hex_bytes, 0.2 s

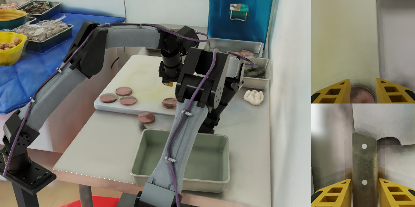R 130 662 943, -45 89 9, 25 2 97, 28. L 74 604 1138, 16 87 47, 96 -3 -27, 27. Camera 687, 0 52 86, 100 0 0

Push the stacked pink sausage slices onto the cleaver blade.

7FC7FC807800800800FFF7FF80A7FF7F180F7FBBC6
